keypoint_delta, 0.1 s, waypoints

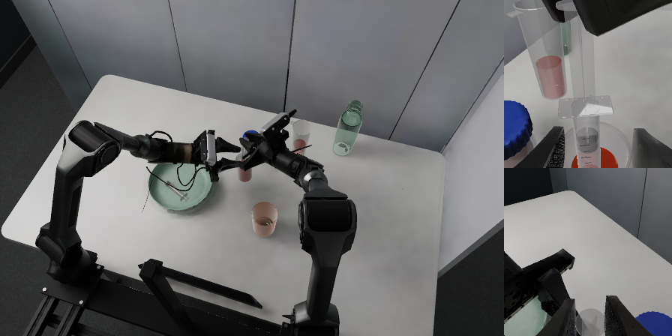R -17 922 654, -67 31 67, 72 6 69, 17. L -45 999 648, 94 31 12, 13 -1 -99, 37. Camera 1119, 0 85 52, 100 0 0

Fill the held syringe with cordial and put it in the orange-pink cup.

R502423497511501510487495488 L448440495488531495487531504
